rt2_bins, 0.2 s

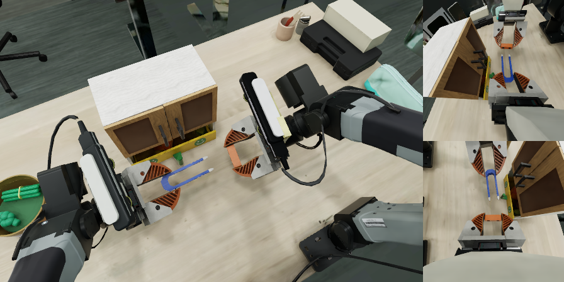R 261 -107 105, 23 71 -66, 97 -12 21, 53. L 269 59 112, 15 -86 -48, -96 0 -28, 35. Camera 66 58 659, 41 -21 -89, -46 -89 0

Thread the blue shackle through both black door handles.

0 128 128 128 128 128 128 164 128 128 128 128 128 128 206
